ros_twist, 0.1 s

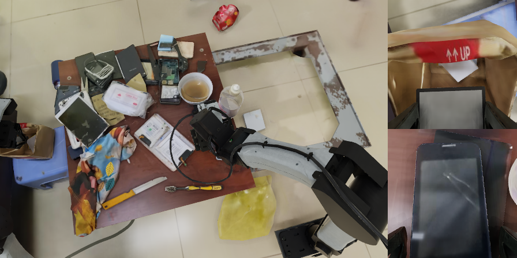R 375 -105 24, 53 3 -85, 8 -100 1, 78. L 463 450 89, 8 -1 -100, -27 -96 -1, 54. Camera 146 12 768, 31 -9 -95, -25 -97 1

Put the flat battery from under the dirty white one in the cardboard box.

right_twist: {linear: {x: 0.008, y: 0.022, z: 0.205}, angular: {x: 0.15, y: -0.21, z: 0.04}}
right_gripper: {position: 0.079}
left_twist: {linear: {x: 0.011, y: 0.003, z: -0.098}, angular: {x: 0.02, y: -0.03, z: 0.02}}
left_gripper: {position: 0.039}
